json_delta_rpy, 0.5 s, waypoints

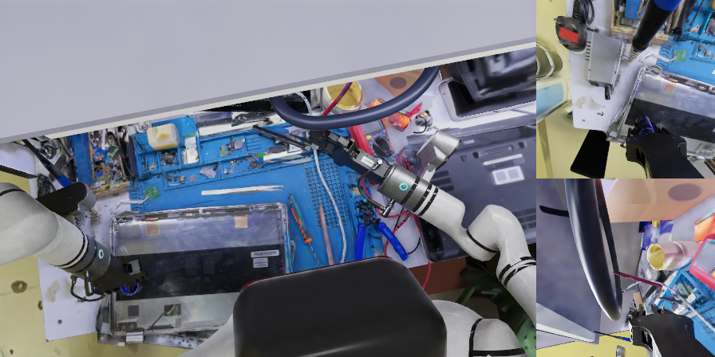R 320 -101 106, 69 72 -8, -11 -1 -99, 24. L 132 274 52, -34 -8 -94, 18 -98 3, 34. Camera 147 22 850, 15 -3 -99, -19 -98 0

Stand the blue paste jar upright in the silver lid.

{"right": {"position": {"x": -0.1, "y": 0.1, "z": -0.1}, "rotation": {"roll": 0.1, "pitch": 0.1, "yaw": 0.0}, "grip": 0.38}, "left": {"position": {"x": -0.9, "y": -0.8, "z": -8.4}, "rotation": {"roll": -0.1, "pitch": 0.4, "yaw": 0.0}, "grip": 0.84}}
